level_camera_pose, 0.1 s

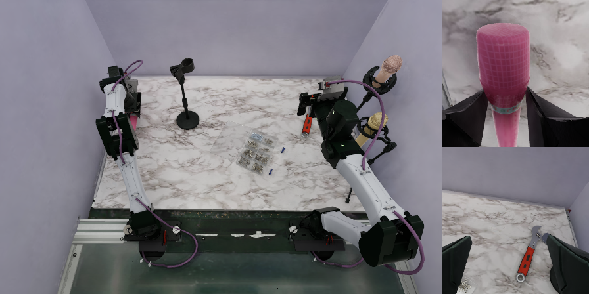R 324 619 569, -5 2 100, 98 -17 6, 86. L -394 890 691, -2 94 34, 100 1 2, 42. Camera 936, 1 86 51, 100 -1 0
R581655392495502600598483506086 L401722423498594534600501502042

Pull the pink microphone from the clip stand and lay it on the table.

R599645387510497599598481489087 L400728421497594534600502502000
